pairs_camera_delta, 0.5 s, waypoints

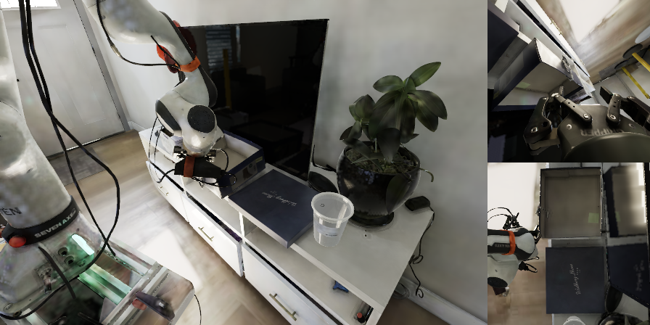R -191 -8 860, -27 29 92, -96 -10 -25, 86. Camera 633, -8 -84 -54

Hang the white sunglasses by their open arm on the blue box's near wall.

position x=-7 y=-1 z=-9 rotation rx=-0.7 ry=-0.8 rz=+1.3 grip=+1
